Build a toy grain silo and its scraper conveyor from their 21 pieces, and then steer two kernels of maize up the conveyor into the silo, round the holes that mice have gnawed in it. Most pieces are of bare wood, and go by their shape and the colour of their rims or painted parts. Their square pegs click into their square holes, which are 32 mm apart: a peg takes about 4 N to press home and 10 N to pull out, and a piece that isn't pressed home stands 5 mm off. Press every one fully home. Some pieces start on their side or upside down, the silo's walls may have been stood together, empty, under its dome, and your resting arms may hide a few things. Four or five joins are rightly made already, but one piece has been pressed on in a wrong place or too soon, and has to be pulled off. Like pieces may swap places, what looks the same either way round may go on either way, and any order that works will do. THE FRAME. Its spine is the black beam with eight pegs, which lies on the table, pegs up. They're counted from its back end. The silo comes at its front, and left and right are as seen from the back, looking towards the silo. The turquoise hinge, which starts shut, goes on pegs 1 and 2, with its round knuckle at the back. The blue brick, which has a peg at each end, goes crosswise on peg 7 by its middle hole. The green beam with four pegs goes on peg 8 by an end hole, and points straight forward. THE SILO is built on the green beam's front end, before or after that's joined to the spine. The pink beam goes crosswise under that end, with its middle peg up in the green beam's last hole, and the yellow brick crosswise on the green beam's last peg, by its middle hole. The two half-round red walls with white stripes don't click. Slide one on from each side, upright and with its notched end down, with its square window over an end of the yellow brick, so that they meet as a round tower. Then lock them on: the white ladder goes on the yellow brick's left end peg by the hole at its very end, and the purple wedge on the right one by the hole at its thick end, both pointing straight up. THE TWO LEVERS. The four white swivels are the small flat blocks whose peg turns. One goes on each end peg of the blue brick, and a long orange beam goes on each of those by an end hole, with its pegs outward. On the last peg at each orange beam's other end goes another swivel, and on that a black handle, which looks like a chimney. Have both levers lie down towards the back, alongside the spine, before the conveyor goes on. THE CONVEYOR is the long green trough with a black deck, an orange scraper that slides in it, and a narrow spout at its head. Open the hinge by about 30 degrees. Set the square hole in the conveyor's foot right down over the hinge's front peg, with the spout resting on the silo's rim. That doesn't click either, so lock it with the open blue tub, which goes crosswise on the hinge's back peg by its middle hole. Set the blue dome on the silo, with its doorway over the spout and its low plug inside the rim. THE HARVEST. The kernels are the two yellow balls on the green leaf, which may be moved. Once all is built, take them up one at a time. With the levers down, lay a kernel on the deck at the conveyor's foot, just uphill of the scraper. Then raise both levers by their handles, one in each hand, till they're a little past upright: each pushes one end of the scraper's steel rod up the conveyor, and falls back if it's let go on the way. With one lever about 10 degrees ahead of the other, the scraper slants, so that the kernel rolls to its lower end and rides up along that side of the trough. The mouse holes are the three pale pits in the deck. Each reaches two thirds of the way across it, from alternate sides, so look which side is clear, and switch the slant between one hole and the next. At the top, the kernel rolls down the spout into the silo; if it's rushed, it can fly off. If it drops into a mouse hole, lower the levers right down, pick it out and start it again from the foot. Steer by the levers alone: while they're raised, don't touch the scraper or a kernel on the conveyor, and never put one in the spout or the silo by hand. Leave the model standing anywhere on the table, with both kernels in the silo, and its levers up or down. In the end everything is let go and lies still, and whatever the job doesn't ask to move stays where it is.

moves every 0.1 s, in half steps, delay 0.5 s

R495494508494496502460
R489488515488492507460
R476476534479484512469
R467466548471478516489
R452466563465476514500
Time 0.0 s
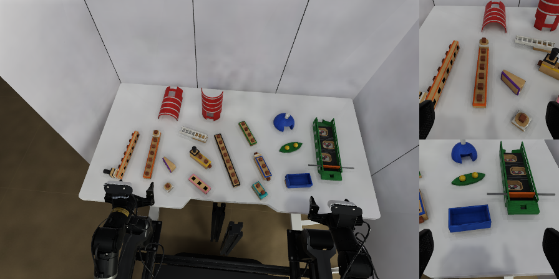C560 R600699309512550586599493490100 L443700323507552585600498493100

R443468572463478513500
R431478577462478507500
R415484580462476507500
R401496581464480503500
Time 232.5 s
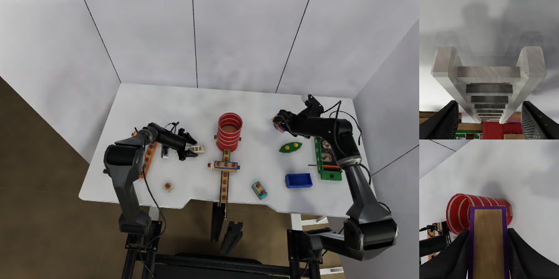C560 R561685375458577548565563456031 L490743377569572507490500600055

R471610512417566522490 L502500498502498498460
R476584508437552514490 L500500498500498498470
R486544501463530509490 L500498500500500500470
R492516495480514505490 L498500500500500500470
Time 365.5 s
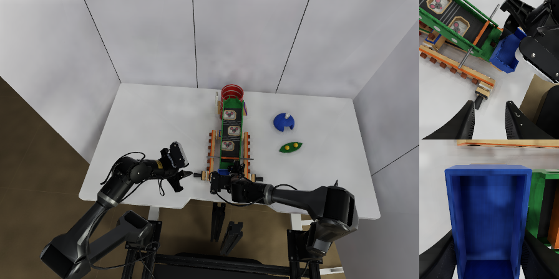C560 R530727338499585552504448585052 L485695338551579535554503416026

R597464489502498502490 L494596528459432539500
R605462489 L483578539502456556500
R593464489 L503580510501458544500
R580468490 L531588480485442521500
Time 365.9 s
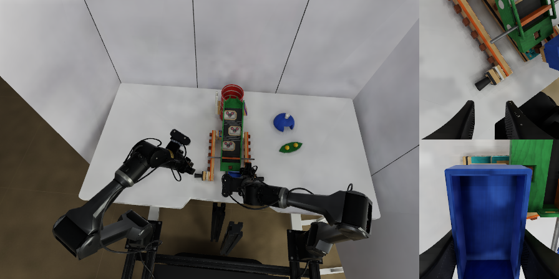C560 R544725336501586552503448586052 L486710344535592515587474459026

R548474493 L590552472495458510500
R522478494 L631512481513484515500
R506482496 L660478491535506516500
R502482498 L660468495545514515500
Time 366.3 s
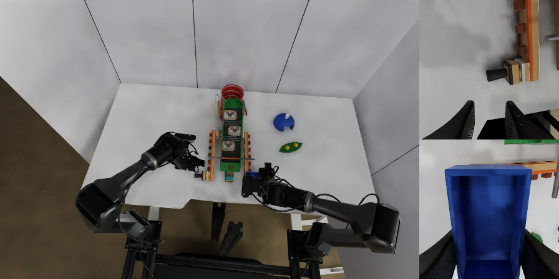C560 R560722335501586552503448586052 L487724346509599512599492490026

R502482498 L616492498539512511500
R502482498 L579516505531508508500
R500484498 L535520510519502507500
R500488500 L511514511511500507500
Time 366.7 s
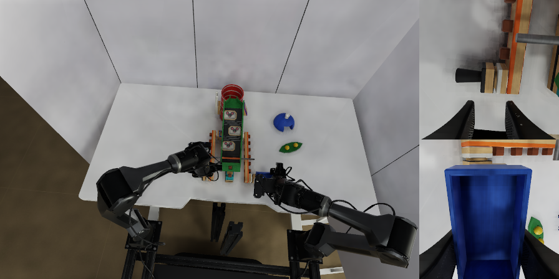C560 R564721334500586551502449586052 L507727342506598517600494500026

R498490500 L505504510506500504500
R496494500 L501502510
R496496500 L499504508
L501504508
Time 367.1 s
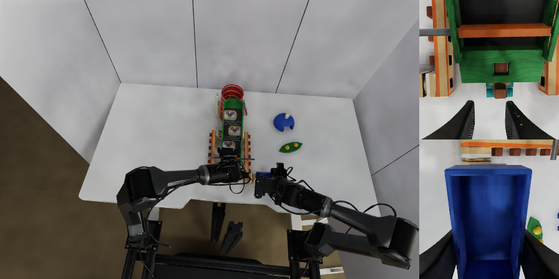C560 R565720334499585552502448585052 L522727341503594533600500494026

L500502506
L500502504
hold
hold
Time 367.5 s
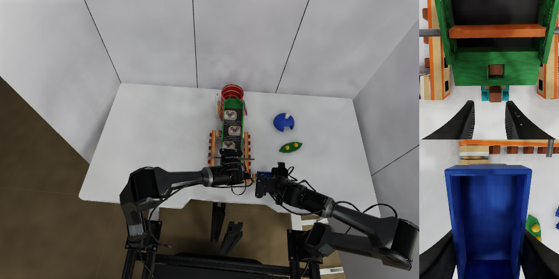C560 R565719334499585552503448585052 L523727341502594535600500494026

hold
hold
L502514502498498500500
L506528506
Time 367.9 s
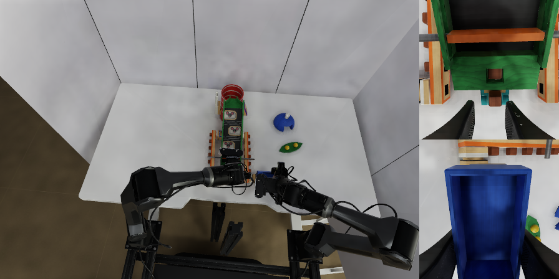C560 R565719334499585552503448585052 L523727342502593536600501493026

L507534508498496498500
L509532509
L503522508
L498514506
L494510504
L494508504
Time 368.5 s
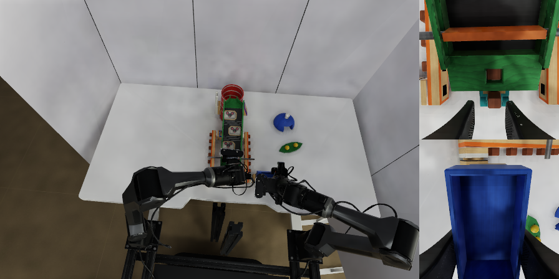C560 R565719334499585552503448585052 L524730342501594535600501494026

L494506504498498500474
L494506502498498500474
L494506502498498500487
L496506500498500500488
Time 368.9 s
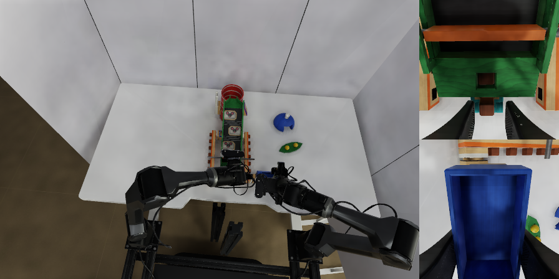C560 R565719334499585552503448585052 L525732343502594535600500495026

L498506498498500500488
L498504498498500500488
L498504498504500502490
L498504498508500501490
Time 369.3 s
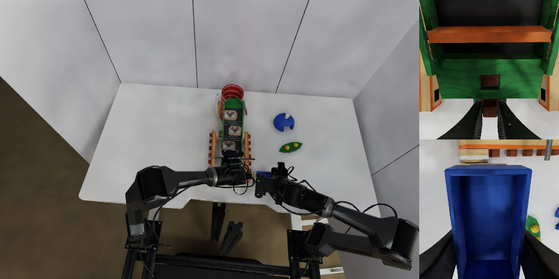C560 R565719334499585553503448585052 L525732343502594535600500495012

L498504498512500501490
L496504498514498501490
L496504498516498501490
L496504500516498501490
L496504500514500501490
L496504500514500501490
L498504500510500501490
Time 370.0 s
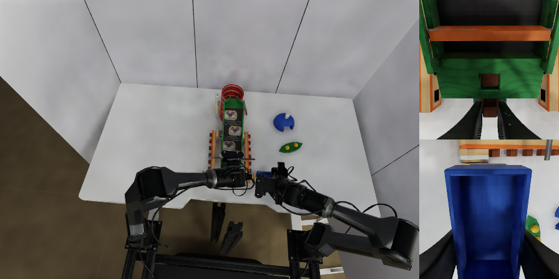C560 R565719334499585553503448585052 L525732343502592540600499495012

L496504500506500502490
L496504500
L498504500
L498504500
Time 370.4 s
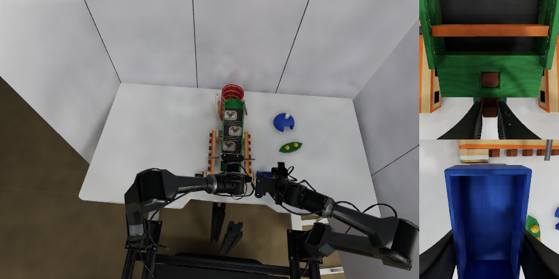C560 R565719334499585553503448585052 L525732343503588547600499495012

L498504500
L496504500
L496502500
L498502500
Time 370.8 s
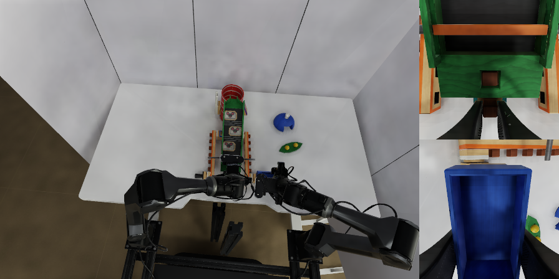C560 R565719334499585553503448585052 L525732342503587549600499495012

hold
hold
hold
L498502500500500502515
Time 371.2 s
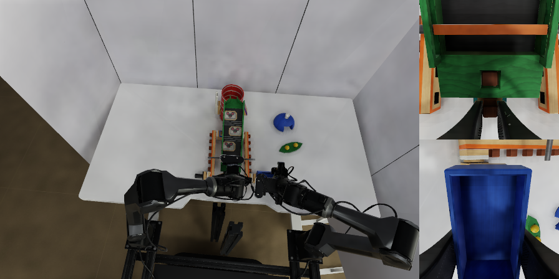C560 R565719334499585552503448585052 L525732342503587549600499495012

L498502500500500502515
L498502500500500502512
L506492502
L508488501
L508488501
L508490501
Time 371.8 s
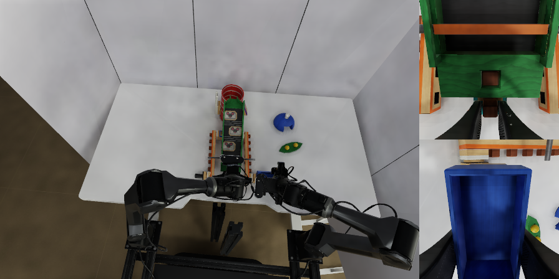C560 R565719334499585552503448585052 L524734342501587549600501495025

L508490501
L501476492
L495464484
L461468491
L430476499
